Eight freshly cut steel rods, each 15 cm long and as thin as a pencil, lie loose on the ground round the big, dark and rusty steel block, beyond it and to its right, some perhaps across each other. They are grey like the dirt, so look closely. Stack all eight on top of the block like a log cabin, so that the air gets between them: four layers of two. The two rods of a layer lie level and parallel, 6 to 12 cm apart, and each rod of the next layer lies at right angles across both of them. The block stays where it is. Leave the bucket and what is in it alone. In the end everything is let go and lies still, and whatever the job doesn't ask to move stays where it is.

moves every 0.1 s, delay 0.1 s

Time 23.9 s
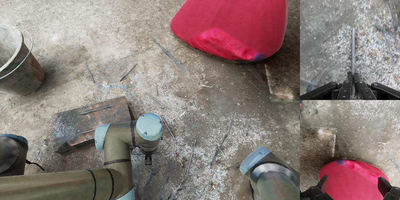C565 R631589325499588548400501496088 L496695273498599489500511599006

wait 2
L501487501
L500475502501498500494
L490456507501486500494
L479447512501475501494
L465450519501465502494
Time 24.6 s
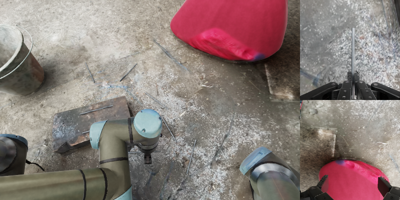C565 R631589325499588548400501496088 L494684275499599490490510599006

L458461522502462503494
L454474525502459503494
L454480525502459503494
L454488525501459503494
L454491524502459503494
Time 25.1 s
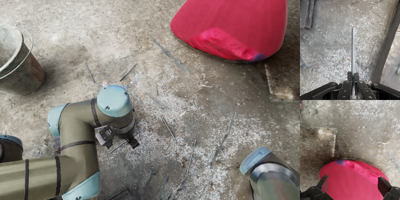C565 R631589325499588548400501496088 L474669285500600492434506575006

L454494524502459503494
L453496524502459503494
L451499525501459503494
L450501526501459503494
L446505529502460503494
